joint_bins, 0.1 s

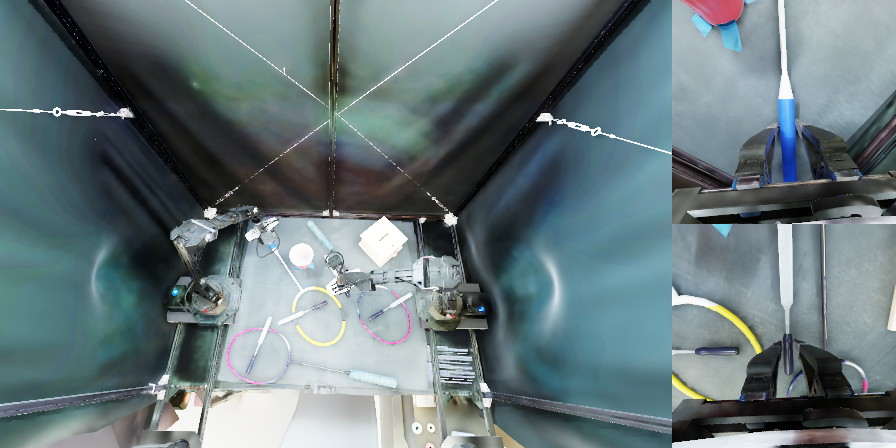R joints -6 18 16 -12 51 63, 69 -63 41, 16 6 -99, 49 -87 3, 17. L joints 66 16 28 -20 56 131, 276 284 17, -26 -21 -94, -60 80 -1, 23. Camera -234 -14 1242, 45 -1 -89, 2 -100 2

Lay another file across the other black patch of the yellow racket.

134 133 117 127 140 156 0 128 128 128 128 128 128 0
